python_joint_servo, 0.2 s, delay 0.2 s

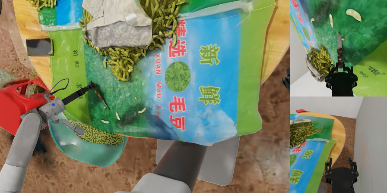R joints -3 15 22 -116 -14 54 50, 467 -339 151, 79 20 -57, 27 -96 3, 70. L joints 62 72 -33 -101 59 -40 -3, 326 384 34, 44 -47 -77, -31 72 -62, 19. Camera 524 -177 850, -23 35 -91, 5 -93 -37
right.servo_j([-0.053, 0.256, 0.379, -2.017, -0.237, 0.934, 0.880])
right.gripper.move(0.070)
left.servo_j([1.074, 1.263, -0.570, -1.765, 1.038, -0.693, -0.044])
left.gripper.move(0.019)

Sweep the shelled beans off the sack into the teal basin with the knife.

left.servo_j([1.133, 1.143, -0.681, -1.731, 1.123, -0.786, 0.004])
left.gripper.move(0.000)
